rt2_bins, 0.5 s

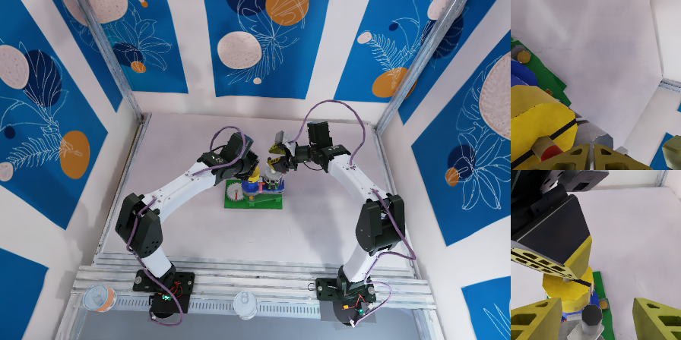R 379 -39 242, 14 90 -41, 99 -14 1, 44. L 367 21 214, 55 -43 -72, 57 -44 70, 0. Camera -165 18 991, 55 0 -84, 4 -100 3

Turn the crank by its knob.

0 128 128 127 128 129 128 138 124 131 116 133 135 128 255
